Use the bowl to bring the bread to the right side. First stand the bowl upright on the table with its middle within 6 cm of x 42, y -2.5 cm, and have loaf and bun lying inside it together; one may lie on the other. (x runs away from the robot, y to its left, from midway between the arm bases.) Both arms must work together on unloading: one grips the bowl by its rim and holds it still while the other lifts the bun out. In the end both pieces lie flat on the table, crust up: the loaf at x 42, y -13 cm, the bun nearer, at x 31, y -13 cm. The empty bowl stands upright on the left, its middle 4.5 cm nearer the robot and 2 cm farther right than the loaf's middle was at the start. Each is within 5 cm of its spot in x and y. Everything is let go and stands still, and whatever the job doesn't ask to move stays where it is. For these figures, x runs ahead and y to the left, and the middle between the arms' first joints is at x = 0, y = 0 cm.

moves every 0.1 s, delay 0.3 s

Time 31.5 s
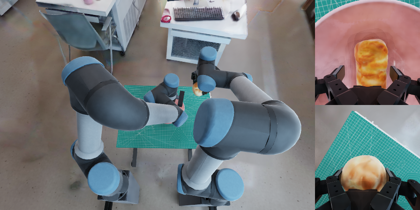C560 R562717399509599505554500416069 L517744380500600499478499402085

L469463513
L478476509
L488486506
L494492503
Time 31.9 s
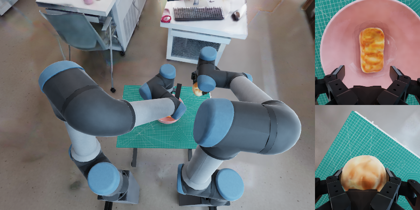C560 R562717399509599505554500416069 L510731384500600499478499402084

L497495502
L499496501
L500498501
hold
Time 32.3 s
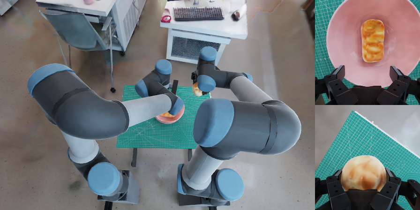C560 R562717399509599505554500416069 L506728385500600499478499402084

hold
hold
hold
L500502500500498499500
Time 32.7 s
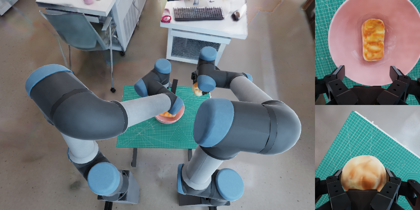C560 R562717399509599505554500416069 L506727385500600500478500402084

L499503502501492497500
L496506505502484493500
L493508508502474488500
L489509510502465483500
L485508512502457478500
L481505512501452475500
L478502512499450472500
